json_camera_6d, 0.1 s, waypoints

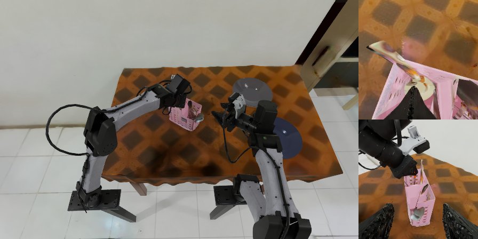R 157 -40 740, -69 -43 59, 70 -59 39, 55. L -9 -100 912, 15 -11 98, 97 22 -12, 0. Camera 870, 0 -55 -83
{"right": {"position": [0.157, -0.040, 0.740], "rotation": [-0.181, -0.684, -0.706, 0.704, -0.592, 0.393], "gripper": 0.055}, "left": {"position": [-0.009, -0.100, 0.912], "rotation": [0.203, -0.969, -0.140, 0.968, 0.221, -0.120], "gripper": 0.000}}

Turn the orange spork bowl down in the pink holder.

{"right": {"position": [0.156, -0.040, 0.740], "rotation": [-0.180, -0.683, -0.708, 0.698, -0.596, 0.398], "gripper": 0.055}, "left": {"position": [-0.012, -0.102, 0.916], "rotation": [0.183, -0.975, -0.127, 0.974, 0.198, -0.113], "gripper": 0.000}}
